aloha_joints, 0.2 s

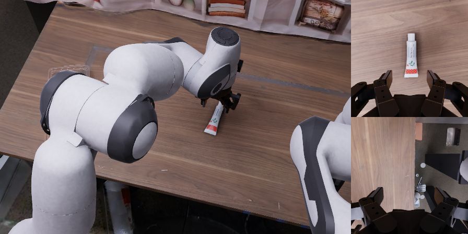R joints -1 -40 -1 -153 -1 112 45, 330 -260 307, -2 0 -100, -100 2 2, 85. L joints -5 25 -16 -115 10 139 -64, 564 32 105, 0 0 -100, -15 -99 0, 59. Camera -128 -7 1252, 48 11 -87, 23 -97 0
[-0.085, 0.443, -0.287, -2.011, 0.179, 2.427, -1.124, 0.69, -0.012, -0.694, -0.011, -2.672, -0.011, 1.959, 0.783, 1.00]

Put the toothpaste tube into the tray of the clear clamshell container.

[-0.092, 0.453, -0.281, -2.005, 0.186, 2.432, -1.131, 0.69, -0.012, -0.694, -0.011, -2.672, -0.011, 1.959, 0.783, 1.00]
